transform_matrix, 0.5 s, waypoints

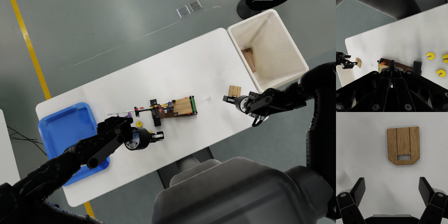R 279 -329 67, 30 -12 -95, -54 -84 -6, 80. L 224 88 237, -19 -48 -86, 10 86 -50, 0. Camera 235 51 926, 11 -4 -99, -33 -94 0
right matrix: 0.790 -0.538 0.296 0.279 -0.527 -0.841 -0.123 -0.329 0.315 -0.058 -0.947 0.067; gripper: 0.080
left matrix: -0.977 0.102 -0.187 0.224 0.181 0.860 -0.478 0.088 0.112 -0.501 -0.858 0.237; gripper: 0.000

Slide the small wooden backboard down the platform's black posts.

right matrix: 0.804 -0.491 0.336 0.276 -0.454 -0.871 -0.187 -0.344 0.384 -0.002 -0.923 0.062; gripper: 0.082
left matrix: -0.978 0.093 -0.187 0.224 0.173 0.862 -0.477 0.088 0.117 -0.499 -0.859 0.237
